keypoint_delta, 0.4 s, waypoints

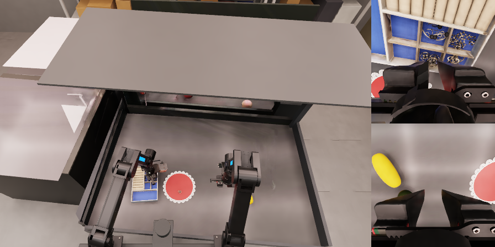R 239 1149 393, 0 100 -2, -100 0 0, 30. L -165 1308 507, 17 99 3, -26 2 96, 18. Camera 1344, 2 82 57, 100 -2 0

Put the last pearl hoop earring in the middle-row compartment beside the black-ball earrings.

R500500500504500500495500500 L507480496496500513504499484
